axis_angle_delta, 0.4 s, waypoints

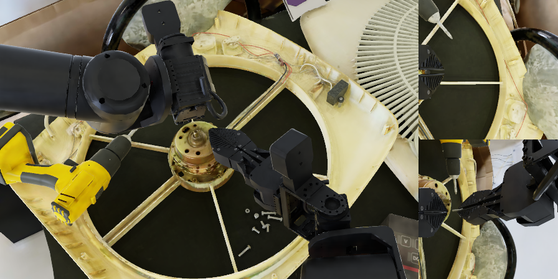R 567 217 134, 9 93 -37, 99 -11 -3, 0. L 575 311 124, 18 29 -94, 86 -52 0, 6. Camera 261 -27 848, 36 31 -88, 67 -74 1

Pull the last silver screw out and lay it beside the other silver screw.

right position: 0.0 -0.2 -0.4; rotation: -0.69 0.69 -0.23 0.6
left position: -0.2 2.0 0.8; rotation: 0.54 -0.37 -0.76 0.2; gripper: 0.0
